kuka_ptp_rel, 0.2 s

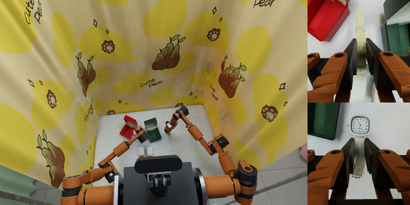R joints 147 -87 -130 -63 36 97 6, 519 -120 94, 14 11 -98, 48 -87 -3, 13. L joints -110 -100 147 -87 5 98 -63, 511 109 93, 31 3 -95, 11 -99 0, 12. Camera -137 13 1481, 57 -2 -82, -8 -100 -3

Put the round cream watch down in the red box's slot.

R: PTP_REL {A1 3.39, A2 -4.49, A3 -4.62, A4 8.67, A5 4.46, A6 -5.05, A7 -10.30}
R: GRIP(7.9)
L: GRIP(7.2)
